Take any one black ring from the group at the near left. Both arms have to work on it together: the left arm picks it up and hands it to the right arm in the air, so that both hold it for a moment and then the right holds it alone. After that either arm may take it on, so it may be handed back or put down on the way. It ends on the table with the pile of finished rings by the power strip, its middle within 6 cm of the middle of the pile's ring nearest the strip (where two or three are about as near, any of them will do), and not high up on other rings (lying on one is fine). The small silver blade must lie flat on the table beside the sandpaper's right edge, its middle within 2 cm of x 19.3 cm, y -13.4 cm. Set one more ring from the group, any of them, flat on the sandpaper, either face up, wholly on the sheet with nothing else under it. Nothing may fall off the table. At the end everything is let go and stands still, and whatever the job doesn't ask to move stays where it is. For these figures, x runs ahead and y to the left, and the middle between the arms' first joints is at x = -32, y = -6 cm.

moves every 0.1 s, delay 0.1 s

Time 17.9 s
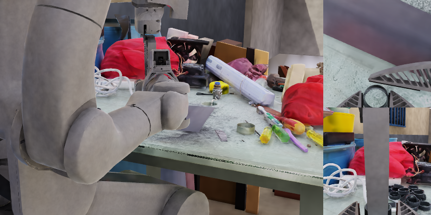C514 R492557545484509598599500516043e465539386 L493556544500600500516500401029e431427528

hold
R502499486 L499497511
R504498472 L498495522
R506501474497496498500 L496494530
R508502483495491496500 L495494533e504498497
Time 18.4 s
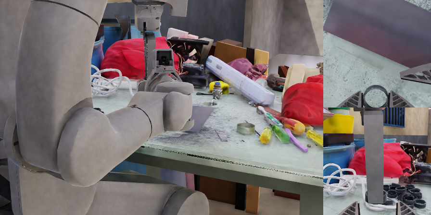C514 R494556539483510598599500517043e466539382 L492554550501600500516500401029e430428529

R513503487492488495500 L495494534e507495493
R516501487492487495500 L503488536
R512499492495491496500 L503492524
R512499492494491495500 L500494524
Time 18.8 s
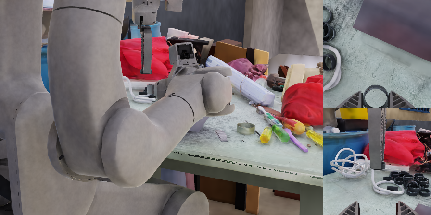C514 R499558532469520593594496533043e479542382 L489552563500600500516500401029e432428528

R515500488492488495500 L498494531e512498492
R514499492495492495500 L500495524e512497490
R515500492495491495500 L505491525502499497500
R515502487492487495500 L499493532502497497500
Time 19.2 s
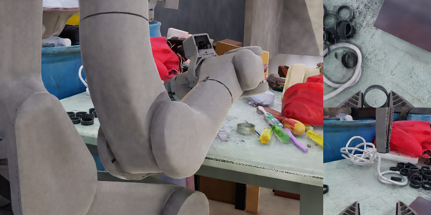C514 R504558528458530585589494546043e493543385 L487551572500600499517499402029e436428526

R516500492494492495500 L498496525501497498500
R517499492494491495500e549489503 L496500521501493497500
R517502486492487495500e562482505 L492502526502489496500
R525504484490485492500 L487503531502487495500e490503508
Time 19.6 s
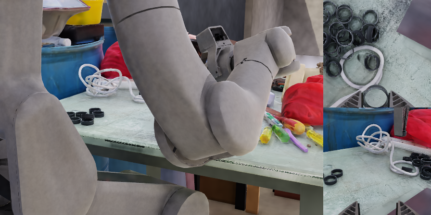C514 R509558524447540574580494560043e511540390 L485549583504600502525501403029e435429527

R524502485490485492500 L487503530502486495500e490503508
R525499486491485492500e555469517 L491500533503487494500
R524498487492485493500e558460513 L488502531502487494500
R529498487492486491500 L487503531502486495500
